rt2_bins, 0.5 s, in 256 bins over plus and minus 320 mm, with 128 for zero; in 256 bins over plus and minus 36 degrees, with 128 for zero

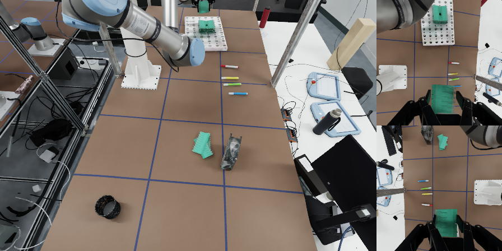R 432 18 495, 12 5 -99, -99 1 -12, 59. L 433 109 500, 14 -6 -99, 99 0 14, 72. Camera 419 -1140 1004, -3 57 -82, 100 7 1

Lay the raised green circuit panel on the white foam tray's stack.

0 128 128 128 128 128 128 179 128 127 127 127 125 129 45
